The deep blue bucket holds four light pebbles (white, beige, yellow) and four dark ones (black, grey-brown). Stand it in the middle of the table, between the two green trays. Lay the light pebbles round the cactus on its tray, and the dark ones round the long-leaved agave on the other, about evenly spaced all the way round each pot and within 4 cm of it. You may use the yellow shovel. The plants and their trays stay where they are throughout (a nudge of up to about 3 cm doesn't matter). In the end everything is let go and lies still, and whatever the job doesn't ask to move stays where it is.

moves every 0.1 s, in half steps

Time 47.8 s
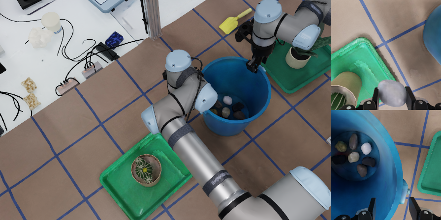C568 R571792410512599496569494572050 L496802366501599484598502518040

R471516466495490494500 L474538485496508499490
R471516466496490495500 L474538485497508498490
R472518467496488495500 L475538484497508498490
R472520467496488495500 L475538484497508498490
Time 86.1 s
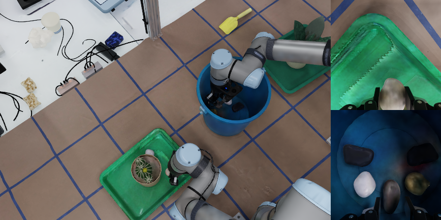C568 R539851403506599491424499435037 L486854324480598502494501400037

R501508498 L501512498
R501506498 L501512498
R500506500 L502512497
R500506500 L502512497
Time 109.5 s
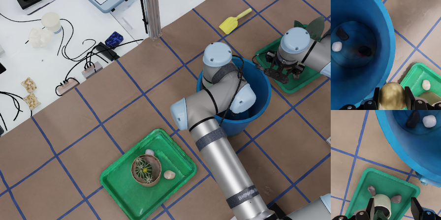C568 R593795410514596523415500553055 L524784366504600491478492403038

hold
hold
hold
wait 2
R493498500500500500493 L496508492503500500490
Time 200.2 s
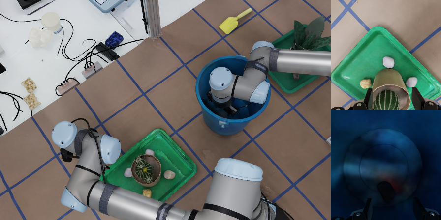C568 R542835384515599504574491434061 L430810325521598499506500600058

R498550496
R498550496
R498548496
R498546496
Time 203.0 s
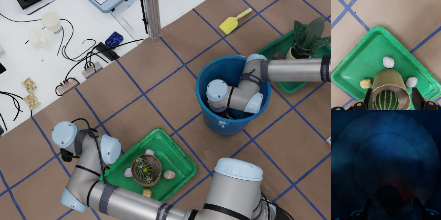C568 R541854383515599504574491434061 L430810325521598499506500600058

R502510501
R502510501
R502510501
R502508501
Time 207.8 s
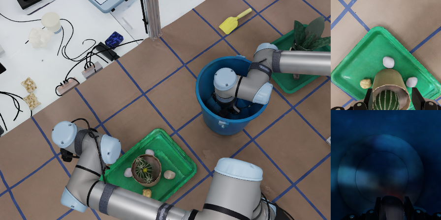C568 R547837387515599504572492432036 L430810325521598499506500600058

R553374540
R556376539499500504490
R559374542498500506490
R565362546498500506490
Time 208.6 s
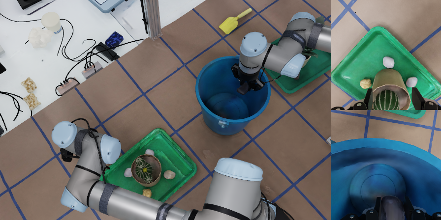C568 R561807398511599503573494432036 L430810325521598499506500600058

R571388545
R580386550498500506490
R581394548
R578406546
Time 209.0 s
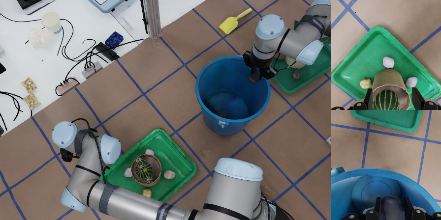C568 R571793404509600502573494432036 L430810325521598499506500600058

R565426536
R551442528
R534462518
R522474511
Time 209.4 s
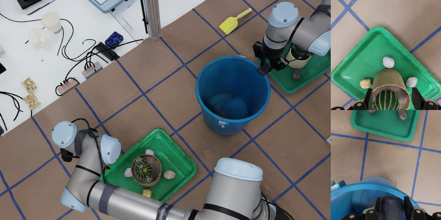C568 R577786407509600502573495432036 L430810325521598499506500600058

R511484506
R505490504
R502494501
R502494501
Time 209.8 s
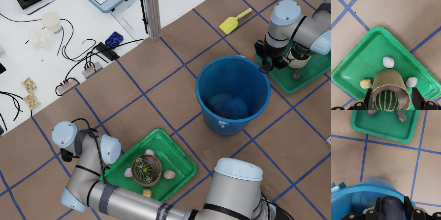C568 R579784408509600502573495432036 L430810325521598499506500600058

R500496500
hold
hold
hold
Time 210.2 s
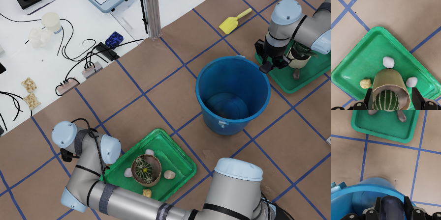C568 R579784408508600502573495432036 L430810325521598499506500600058

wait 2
R510502507
R519504512
R530504517502502501490
R537508520
R540508523
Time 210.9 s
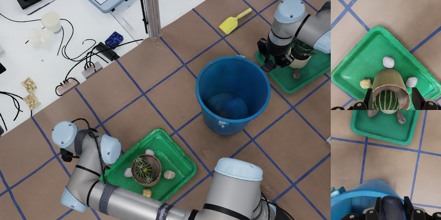C568 R582784410508600502573496431036 L430810325521598499506500600058

R542508524
R542508524500504503490
R542508524
R542508524
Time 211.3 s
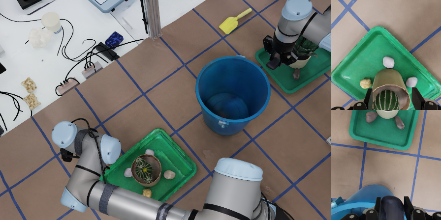C568 R587785413507600502572496431036 L430810325521598499506500600058

R543508522500504503490
R543508522500506503490
R543508522500506503490
R542508524500508503490
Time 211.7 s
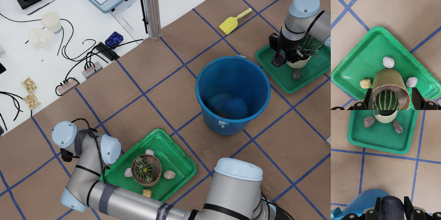C568 R592785415506600502570497429036 L430810325521598499506500600058

R542508524500508503490
R542508524500508503490
R542508524500508503490
R542508524500508503490
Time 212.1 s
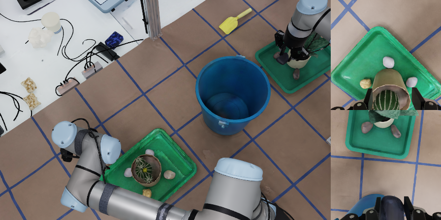C568 R596786418505600502568498427036 L430810325521598499506500600058

R542508524500510503490
R542508524502510504490
R542508524502510504490
R542508524501512506490
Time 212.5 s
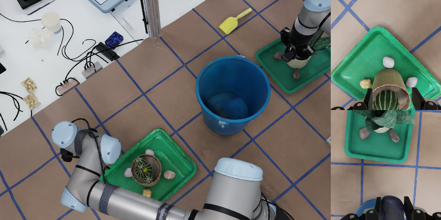C568 R602787421503600502565500424036 L430810325521598499506500600058

R542508524501512506490
R543510522501512506490
R543510522501512506490
R543510522501512506490
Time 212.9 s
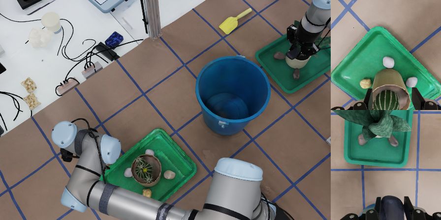C568 R607787424501600503561502421036 L430810325521598499506500600058

R542508524499512504490
R542508524499512504490
R542508524499512504490
R543508522501512506490
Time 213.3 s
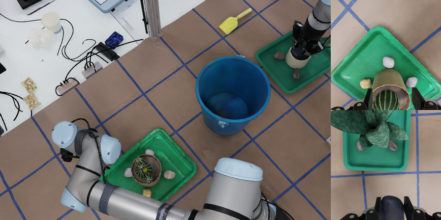C568 R611788427499600503557503418036 L430810325521598499506500600058

R543508522501512506490
R543508522501512506490
R543508522501512506490
R543508522499512504490
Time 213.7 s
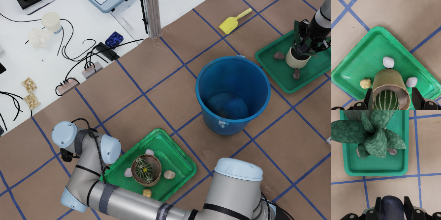C568 R617789429497600503553504415036 L430810325521598499506500600058

R542508521499512504490
R542508521499512504490
R543508522499512504490
R543508522501512506490
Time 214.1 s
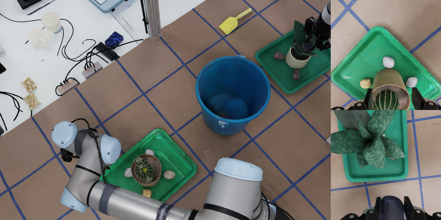C568 R622789432495600503548505412036 L430810325521598499506500600058

R543508522501512506490
R543508522501512506490
R544508521501512506490
R544508521499512504490
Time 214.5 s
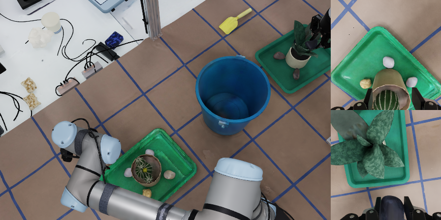C568 R627790435493600504543506410036 L430810325521598499506500600058

R543508520499512504490
R544508518499512504490
R544508518499512504490
R544508518499512504490
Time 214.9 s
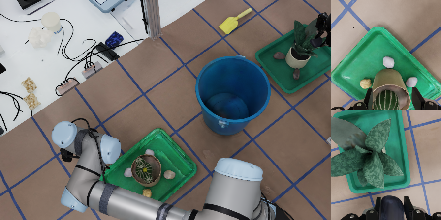C568 R633791437491600504539507408036 L430810325521598499506500600058

R544508518499512504490
R545508516499512504490
R546510515499512504490
R548510513498512506490
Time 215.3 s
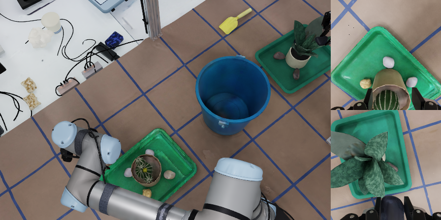C568 R638791439489599504534507406036 L430810325521598499506500600058

R546510512498512506490
R546510509498512506490
R547512508498512506490
R547512508499512504490
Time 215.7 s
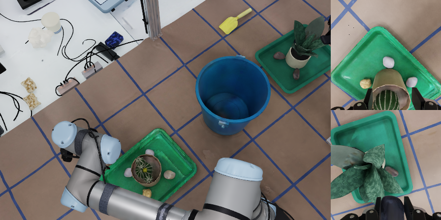C568 R644792441487599504529508405036 L430810325521598499506500600058

R546512505499512504490
R548514503499512504490
R547514500498512506490
R547514500498514506490
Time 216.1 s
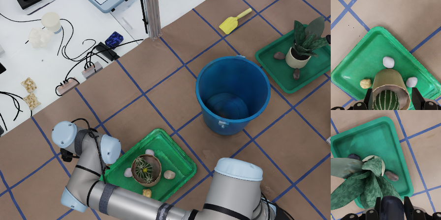C568 R649793441486599505524508403036 L430810325521598499506500600058

R547516498498512506490
R545516496498512506490
R545518494498512506490
R546518492498512506490
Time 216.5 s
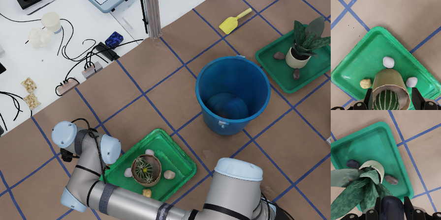C568 R655795441483598505518508402036 L430810325521598499506500600058

R544518491498512506490
R544520491498512506490
R543522490498512506490
R543522490498512506490
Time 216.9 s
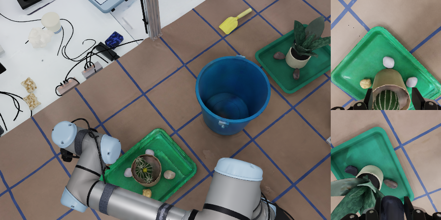C568 R660797440481598506513508401036 L430810325521598499506500600058

R541524488498512506490
R541526488496512505490
R540526487496512505490
R540530487496512505490
